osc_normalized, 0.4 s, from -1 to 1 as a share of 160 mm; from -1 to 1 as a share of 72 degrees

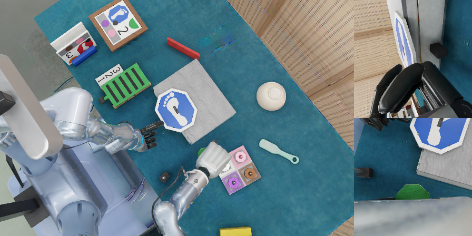R 412 -171 177, -10 37 -92, 96 27 1, 49, tips -24 85 126, -41 123 148, -39 76 93, -50 75 74, -64 75 60. L 350 17 94, 92 24 -31, -34 9 -94, 35, tips 12 92 124, 34 118 149, 30 71 85, 43 79 70, 57 75 56. Camera 304 -154 1217, 10 14 -99, 82 -58 0

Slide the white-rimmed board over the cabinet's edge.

[0.000, 0.000, 0.000, 0.000, 0.000, 0.000, 0.44, 0.000, 0.000, 0.000, 0.000, 0.000, 0.000, 0.000, 0.000, 0.000, 0.000, 0.000, 0.000, 0.000, 0.000, 0.000, -0.011, 0.002, -0.009, 0.002, 0.001, 0.002, 0.36, 0.000, 0.000, 0.000, 0.000, 0.000, 0.000, 0.000, 0.000, 0.000, 0.000, 0.000, 0.000, 0.000, 0.000, 0.000]
